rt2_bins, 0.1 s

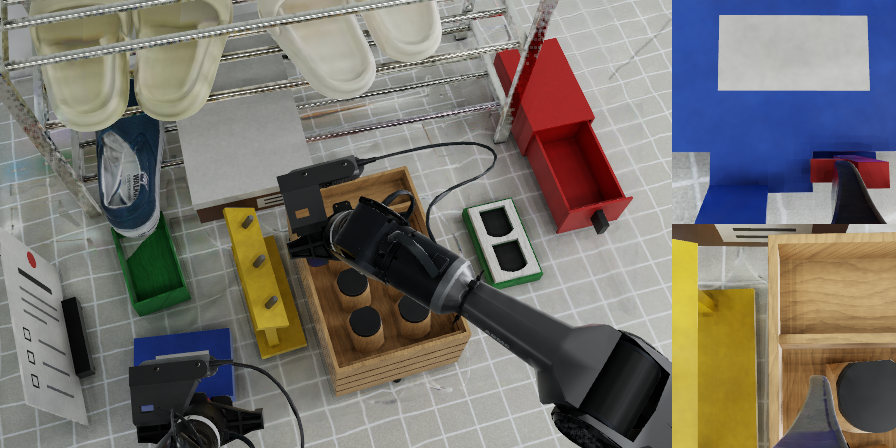R 407 -12 161, 46 3 -89, 7 -100 0, 54. L 251 192 62, 46 -5 -89, -11 -99 0, 22. Camera 19 79 997, 43 -10 -90, -22 -98 0

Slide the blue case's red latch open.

0 128 128 128 128 128 128 117 128 127 128 128 128 128 199
